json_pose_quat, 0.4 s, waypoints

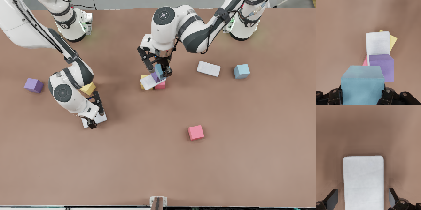R 568 -347 17, 0 0 -100, 93 37 0, 86. L 379 31 196, 1 -1 -100, -89 -45 -1, 54. Camera 856 27 1053, -33 -2 -94, 0 100 -2
{"right": {"position": [0.568, -0.347, 0.017], "rotation": [0.001, -0.561, -0.828, 0.000], "gripper": 0.086}, "left": {"position": [0.379, 0.031, 0.196], "rotation": [0.001, 0.852, -0.523, 0.007], "gripper": 0.054}}

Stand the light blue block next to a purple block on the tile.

{"right": {"rotation": [0.001, -0.562, -0.827, 0.000]}, "left": {"position": [0.387, -0.057, 0.186], "rotation": [-0.001, 0.867, -0.498, -0.005], "gripper": 0.013}}
